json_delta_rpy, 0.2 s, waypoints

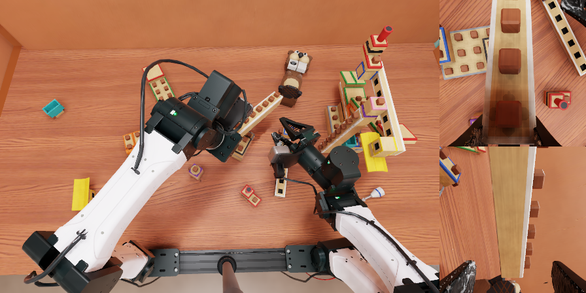R 327 -132 184, 82 54 -17, 32 -19 93, 52. L 279 15 233, 24 -31 -92, -66 -75 8, 31. Camera 60 34 796, 34 -1 -94, -3 -100 0

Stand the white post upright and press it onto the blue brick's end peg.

{"right": {"position": {"x": -2.0, "y": 5.9, "z": 5.0}, "rotation": {"roll": -0.2, "pitch": -0.5, "yaw": 1.1}}, "left": {"position": {"x": 0.6, "y": 3.2, "z": 6.1}, "rotation": {"roll": -0.3, "pitch": -1.4, "yaw": 0.7}, "grip": 0.00}}
